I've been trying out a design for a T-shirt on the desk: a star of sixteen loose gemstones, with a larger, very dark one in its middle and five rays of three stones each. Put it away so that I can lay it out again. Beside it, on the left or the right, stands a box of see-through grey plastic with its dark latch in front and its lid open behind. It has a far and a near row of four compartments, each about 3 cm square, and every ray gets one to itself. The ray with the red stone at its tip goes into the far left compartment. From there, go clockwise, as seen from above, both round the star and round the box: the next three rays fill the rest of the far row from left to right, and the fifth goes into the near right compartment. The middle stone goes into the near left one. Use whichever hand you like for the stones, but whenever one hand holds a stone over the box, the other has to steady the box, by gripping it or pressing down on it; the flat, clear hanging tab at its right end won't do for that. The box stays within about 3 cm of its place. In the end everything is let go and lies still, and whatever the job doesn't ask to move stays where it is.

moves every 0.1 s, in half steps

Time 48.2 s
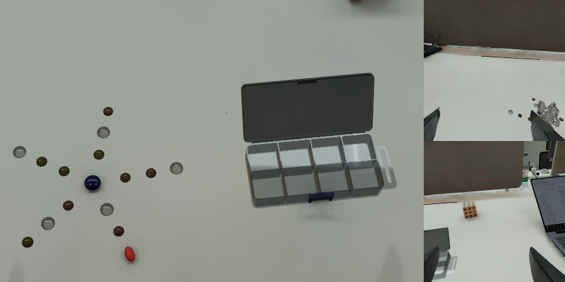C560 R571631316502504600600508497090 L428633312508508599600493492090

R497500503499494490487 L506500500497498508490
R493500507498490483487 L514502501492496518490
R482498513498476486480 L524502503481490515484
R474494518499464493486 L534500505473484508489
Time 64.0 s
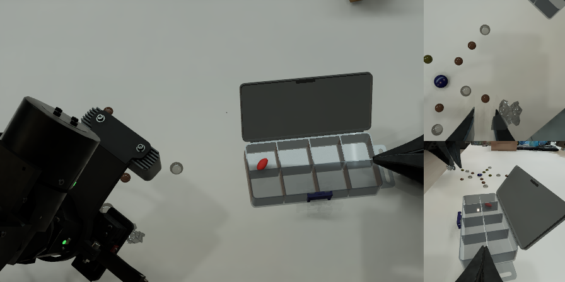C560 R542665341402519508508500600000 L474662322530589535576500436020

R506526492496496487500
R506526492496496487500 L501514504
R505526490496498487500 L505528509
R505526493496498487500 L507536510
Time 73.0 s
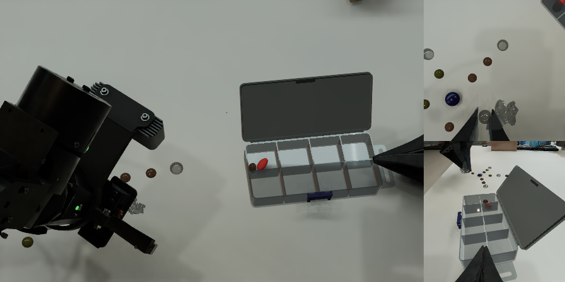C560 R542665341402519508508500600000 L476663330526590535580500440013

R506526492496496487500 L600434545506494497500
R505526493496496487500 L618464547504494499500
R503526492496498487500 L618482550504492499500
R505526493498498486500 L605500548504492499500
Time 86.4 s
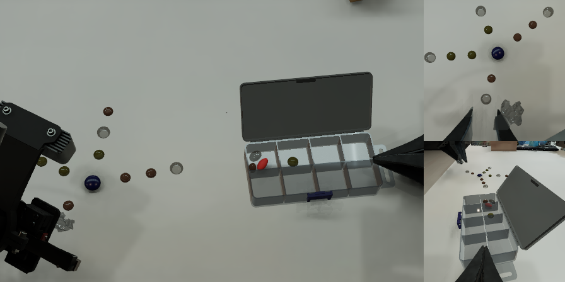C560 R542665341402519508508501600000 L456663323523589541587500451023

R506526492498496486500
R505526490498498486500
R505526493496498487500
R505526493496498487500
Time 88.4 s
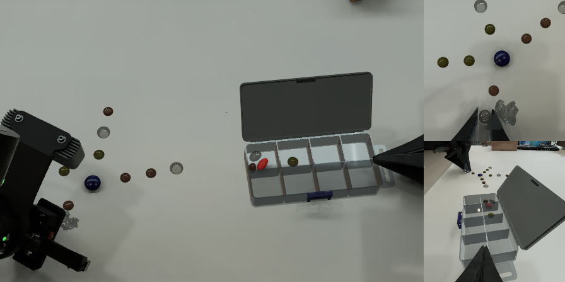C560 R542665341402519508508500600000 L457670326523588542587501451013

R505526493498498486500 L499492493496500501505
R506526492496498487500 L500478494
R506526492495498486500 L520448501
R505526493496496487500 L543418518
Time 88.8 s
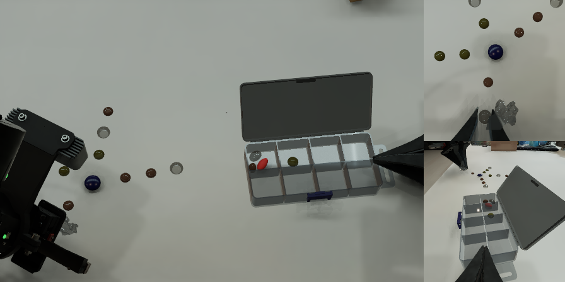C560 R542665341402519508508500600000 L459665325522590538587500450013

R505526493496496487500 L589420536507502496500
R505526493496498487500 L618440542504502499500
R506526492498498486500 L639466544503502497500
R505526493498498486500 L642480547504500499500
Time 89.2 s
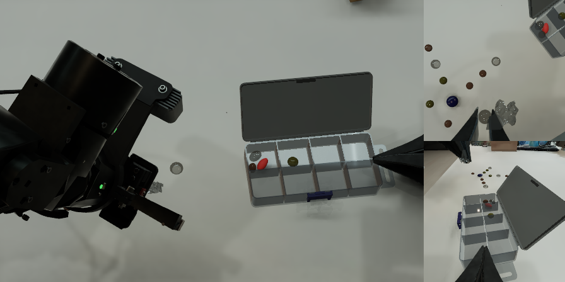C560 R542665341402519508508500600000 L482657331524590537584500446013

R506526492497498484500 L645490550504500499500
R506526492495496486500 L647492550506502497500
R506526492495496486500 L628498546506500497500
R506526492496498487500 L611504540504500496500
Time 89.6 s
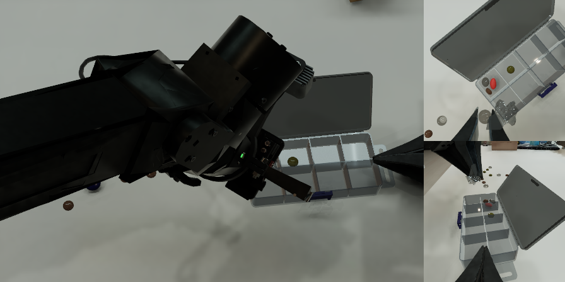C560 R542665341402520508508501600000 L509659339524590536582500443013

R505526493498498486500 L580514533
R505526493498498486500 L561520526506500497500
R506526492496498487500 L534516520506498497500
R506526492496498487500 L520512517506498497500
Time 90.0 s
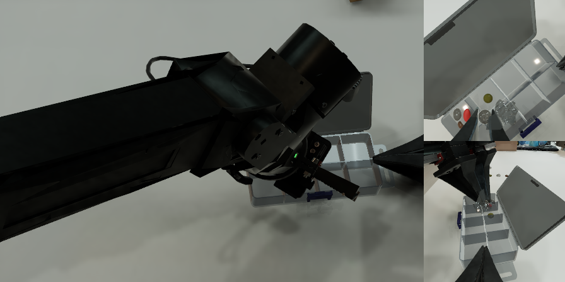C560 R542665341402519508508500600000 L518664341524590536582501443013

R505526493496496487500 L512500513506498495500
R505526493496496487500 L508498509504498496500
R505526490496498487500 L505494506
R506526492498498486500 L504494504
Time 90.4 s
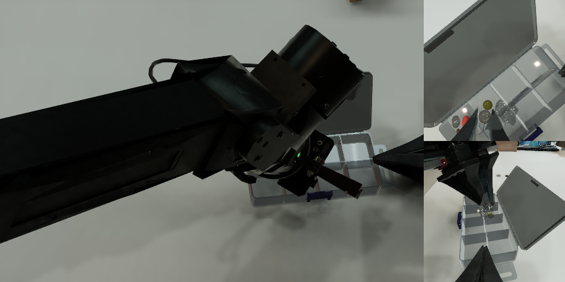C560 R542665341402519508508500600000 L518665342524589538582501443013

R505526493498498486500 L505494503
R505526493495498486500 L505494503
R506526492495496486500 L504494504
R506526492495496486500 L504494504
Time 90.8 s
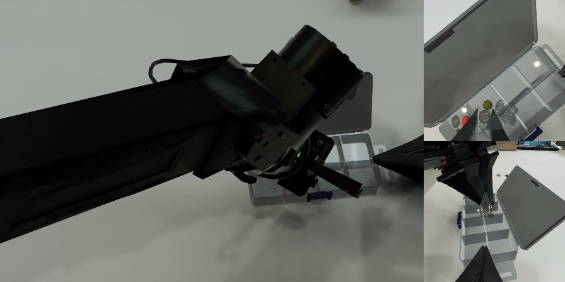C560 R542665341402519508508501600000 L518665342524589538583501444013

R506526492496498487500 L504496504
R505526493496498487500 L504496504
R505526493496498487500 L503496503
R506526492497498484500 L503496503
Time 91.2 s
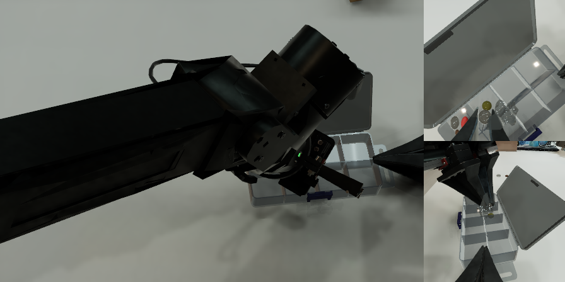C560 R542665341402519508508500600000 L519665342525589538583501444013

R506526492498498486500 L501496501
R506526492495496486500 L501496501
R505526493495496486500
R506526492496498487500
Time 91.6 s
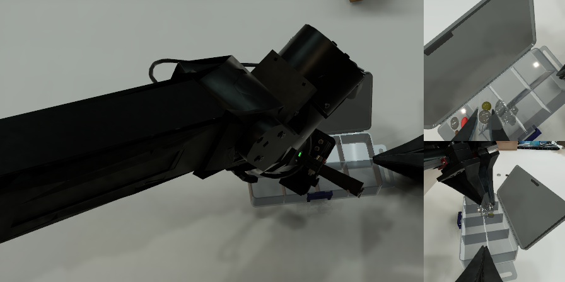C560 R542665341402520508508501600000 L519665343525589538583501444013

R506526492496498487500
R505526493496498487500
R505526493498498486500
R506526492498498486500
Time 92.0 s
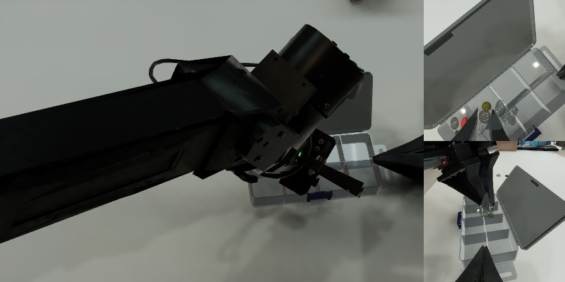C560 R542665341402519508508500600000 L519665343525589538583501444013

R506526492496496487500 L500498500500500500514
R505526493495496486500 L500498500500500500505
R505526493496498487500 L494486500
R506526492498498486500 L492476497
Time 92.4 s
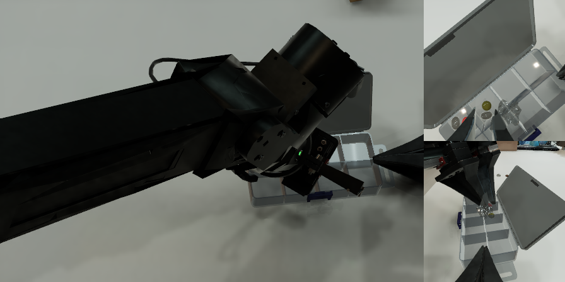C560 R542665341402519508508501600000 L519665343525589538583501444019

R506526492498498486500 L461462489
R505526493495498486500 L429454483500498500500
R505526493495498486500 L385466474
R506526492495496486500 L359482468500496500500
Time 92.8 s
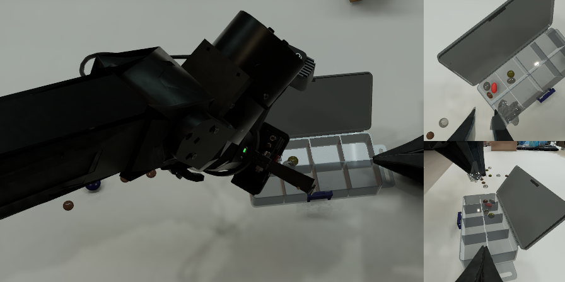C560 R542665341402519508508501600000 L503657338524589538584501446018

R506526492498496486500 L347494465500496500500
R505526493498498486500 L349496466501496499500
R505526493496498487500 L364504469
R505526493496498487500 L378510469500500500500
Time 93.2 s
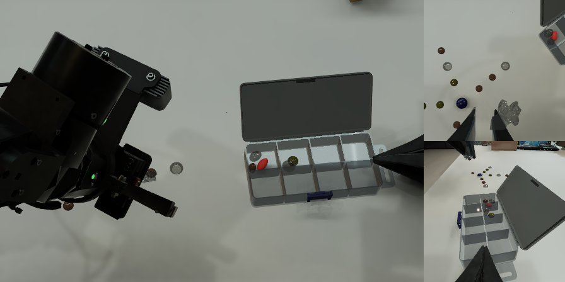C560 R542665341402520508508500600000 L474656332522589540587501450018

R506526492496498487500 L408522475
R505526493496498487500 L426530480
R505526493496498487500 L457536488
R506526492496498487500 L478536493500502497500
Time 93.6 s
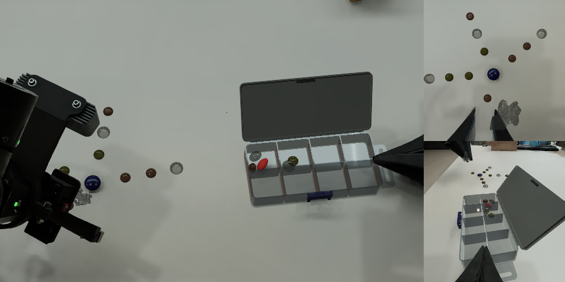C560 R542665341402519508508500600000 L461661329522589540587501450018

R506526492496496487500 L496522496
R505526493496496487500 L500510497
R505526493496498487500 L501504499
R505526493496498487500 L500506497
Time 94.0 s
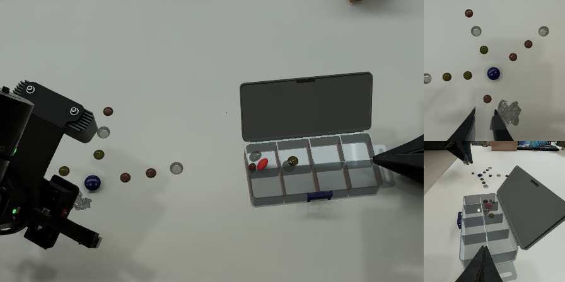C560 R542665341402519508508500600000 L461662329523588541587500450018

R506526492498498486500 L500506497
R506526492497498484500 L500506497
R505526493495498486500 L500506497
R505526493495496486500 L500504497
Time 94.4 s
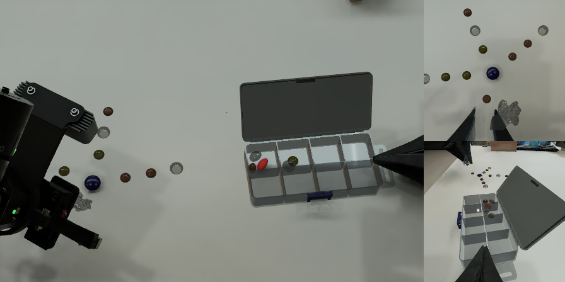C560 R542665341402519508508500600000 L461663328524588540586500450018

R506526492495496486500
R506526492496498487500
R505526493496498487500
R505526493498498486500
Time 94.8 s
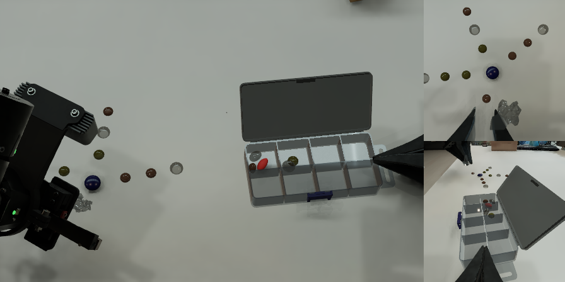C560 R542665341402519508508500600000 L461663328524589540586500450018

R506526492498498486500
R506526492496498487500
R506526492495496486500
R505526493496496487500
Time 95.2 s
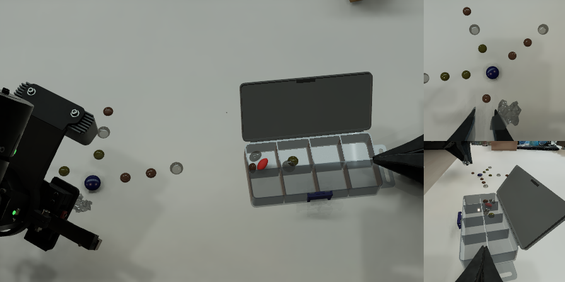C560 R542665341402520508508501600000 L461663328524589540586500450018

R505526493496498487500
R505526493496498487500
R506526492498498486500
R506526492498498486500
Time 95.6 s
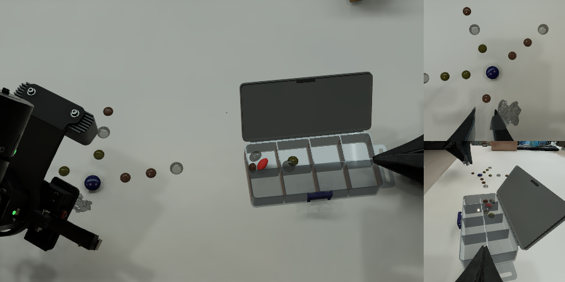C560 R542665341402519508508500600000 L461663328524589540586500450018

R505526493496498487500
R505526493495498486500
R506526492495498486500 L503514506
R506526492495496486500 L505526512
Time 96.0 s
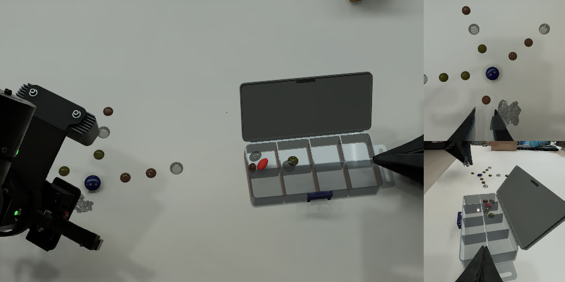C560 R542665341402519508508500600000 L461664329523589540586500450018

R506526492496496487500 L505532512
R503526492496498487500 L504528510
R505526493496498487500 L503520506
R506526492496498487500 L501514504
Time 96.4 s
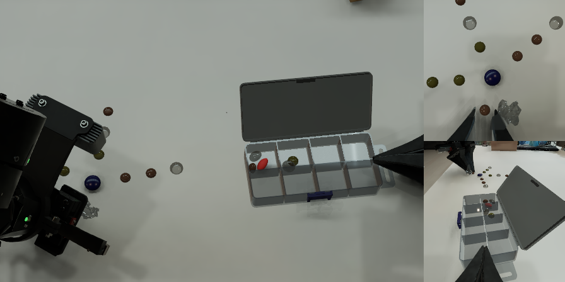C560 R542665341402520508508500600000 L461670330523589540586500450018

R505526493496498487500 L501506504
R505526493496498487500 L500506500
R505526493496498487500 L499506499499500501489
R506526492496496487500 L497506497497500503489
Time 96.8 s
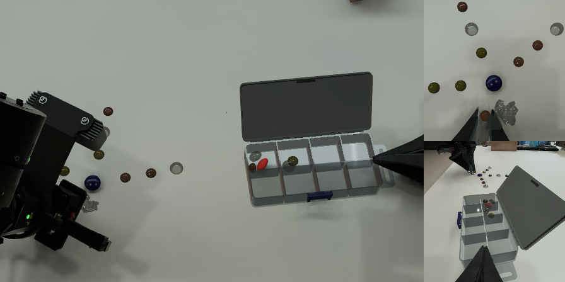C560 R542665341402519508508500600000 L462670331524588541586500450012

R506526492496496487500 L497506494497500503495
R506526492496498487500 L496506493
R505526493498498486500 L496506493
R505526493497498484500 L497504494
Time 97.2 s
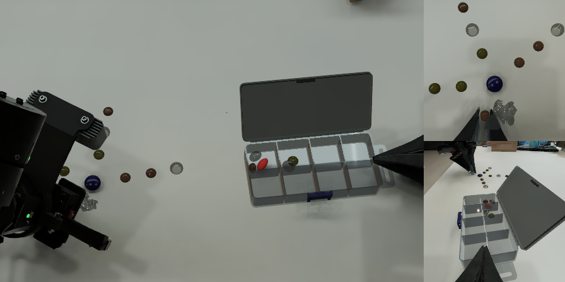C560 R542665341402519508508500600000 L462670331524588541587500450010

R506526492495498486500 L499492493
R506526492495496486500 L500480494
R506526492497496484500 L517452501
R505526493496498487500 L537424515
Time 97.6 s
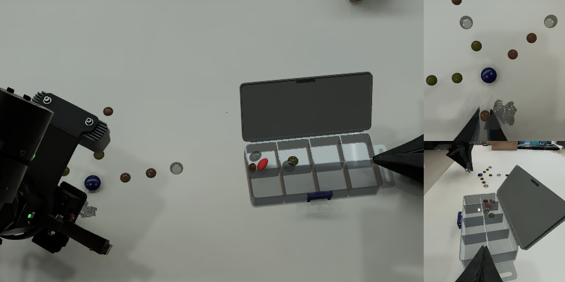C560 R542665341402520508508501600000 L463666329522590537586500449010

R505526493496498487500 L582420531507502496500
R506526492498498486500 L613436536504502496500
R506526492498498486500 L633462537
R505526493496498487500 L634478538503500497500
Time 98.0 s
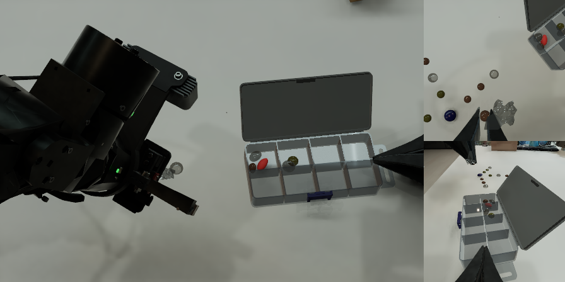C560 R542665341402519508508500600000 L485657335524590537584500445010

R505526493495498486500 L637488541
R506526492495498486500 L638492543506500497500
R506526492496496487500 L623498538
R505526493496496487500 L604506532504500496500
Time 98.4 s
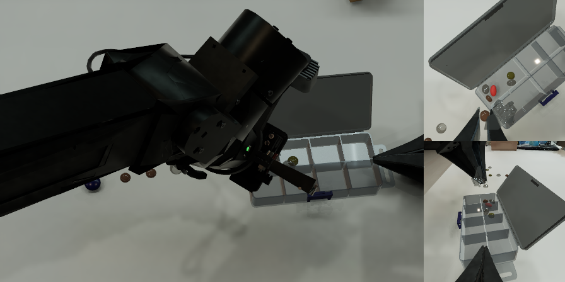C560 R542665341402520508508500600000 L507659340524590537582501443010

R505526493496498487500 L574514528
R506526492496498487500 L554520524
R506526492498498486500 L532516517504498496500
R505526493498498486500 L521510514504498496500
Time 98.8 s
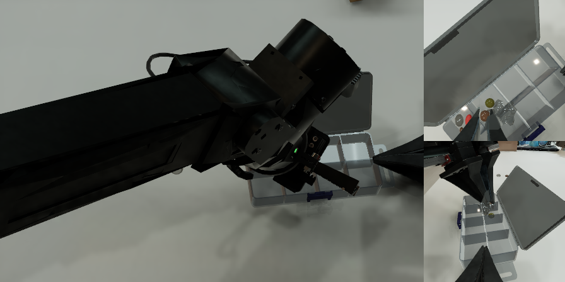C560 R542665341402519508508500600000 L518665343524590536582501443010

R505526493496498487500 L512502511504498496500
R506526492495498486500 L507496510
R505526490495496486500 L502492509
R505526493495496486500 L502492509
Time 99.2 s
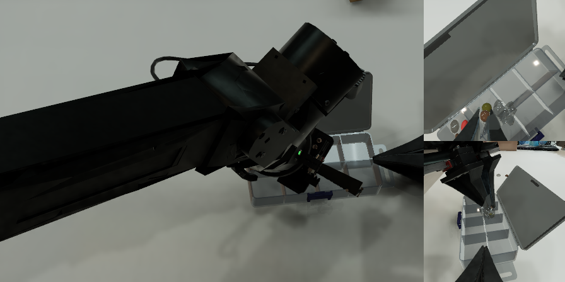C560 R542665341402520508508500600000 L519666343525590537582501443010

R505526493496498487500 L502492509
R506526492496498487500 L502492509
R506526492496498487500 L502494509
R506526492496498487500 L501494507
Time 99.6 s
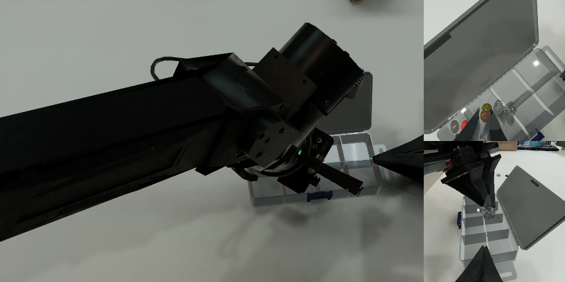C560 R542665341402519508508500600000 L519666343525590537582501443010

R505526493496498487500 L501494507
R505526493496498487500 L503494506
R506526492496498487500 L503494503
R506526492495496486500 L503496500
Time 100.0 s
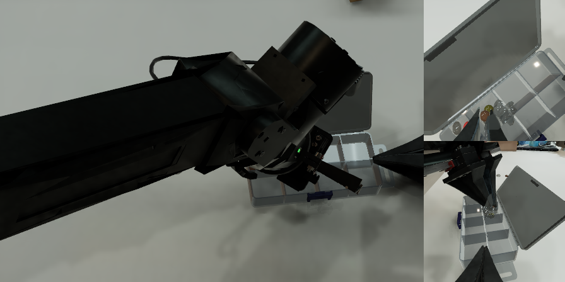C560 R542665341402519508508500600000 L519666344525589538583501444010

R506526492495496486500 L503496500
R505526490496498487500 L503496500
R505526493498498486500
R505526493498498486500
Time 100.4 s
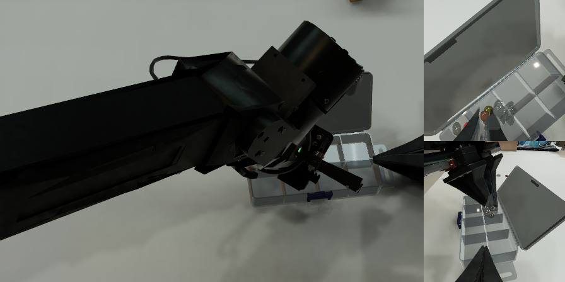C560 R542665341402519508508500600000 L519666344525589538583501444010

R506526492495498486500
R506526492495496486500
R505526493495496486500 L501498499500500500505
R506526492496498487500 L501498499500500500505
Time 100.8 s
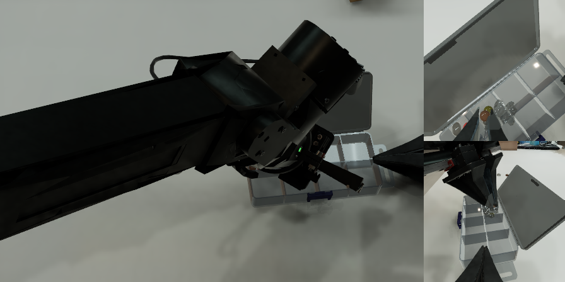C560 R542665341402520508508501600000 L519666344525589538583501444012

R506526492496498487500 L496486498
R505526493496498487500 L492476500
R505526493498498486500 L462460499500496500500
R506526492498498486500 L433450501500494500500
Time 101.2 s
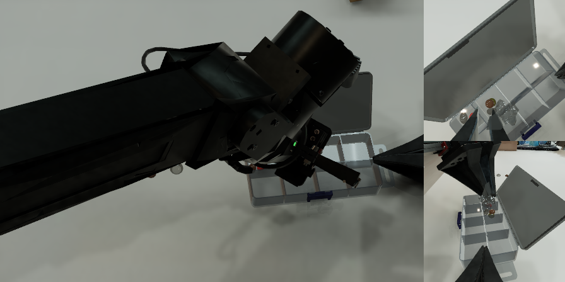C560 R542665341402519508508500600000 L516660343525589539583501445013

R506526492496498487500 L388464501499488501510
R506526492496496487500 L358480501499486501510
R505526493496496487500 L346494502499486501506
R505526493496498487500 L350496503501486499500
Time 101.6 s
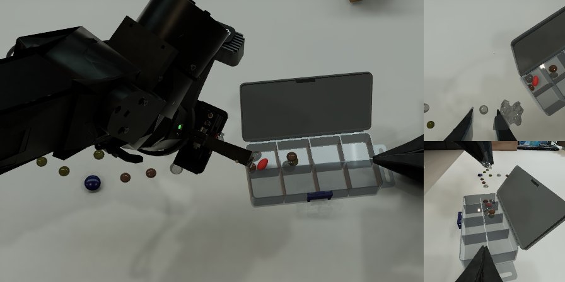C560 R542665341402519508508500600000 L488656344520589540589501455023

R506526492496498487500 L351500502501486499500
R506526492498498486500 L353502501501488499500
R505526493498498486500 L365508500501490499500
R505526493495498486500 L380512501501490499500
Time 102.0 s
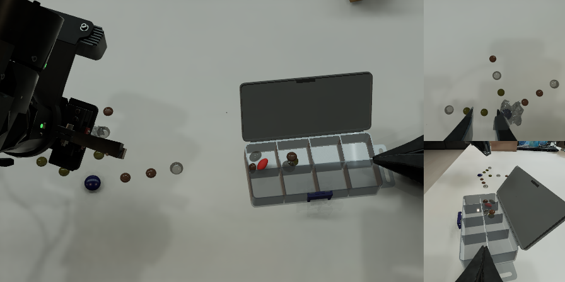C560 R542665341402519508508500600000 L460656344515589543594501465023

R506526492495496486500 L408522499499494499500
R506526492495496486500 L429530499499496499500
R506526492496498487500 L459536496
R505526493496498487500 L479536497
